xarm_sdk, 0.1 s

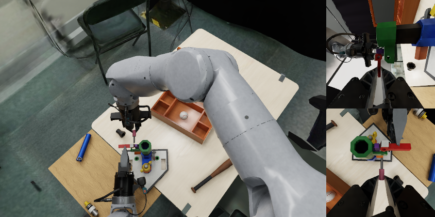R 435 -82 108, -23 11 -97, 44 90 0, 11. L 382 -17 117, 87 -44 21, 19 -9 -98, 6. Camera 91 -19 902, 41 -23 -88, -48 -88 0
right.set_servo_cartesian([434.6, -82.4, 107.7, -179.8, -14.9, 154.0])
right.set_gripper_position(122)
left.set_servo_cartesian([382.3, -16.6, 117.1, -77.9, 0.6, -116.6])
left.set_gripper_position(69)

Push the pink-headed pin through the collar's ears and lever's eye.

right.set_servo_cartesian([434.6, -82.6, 107.7, -179.7, -14.9, 154.0])
right.set_gripper_position(0)
left.set_servo_cartesian([381.0, -16.2, 111.6, -77.9, 0.6, -116.6])
left.set_gripper_position(0)
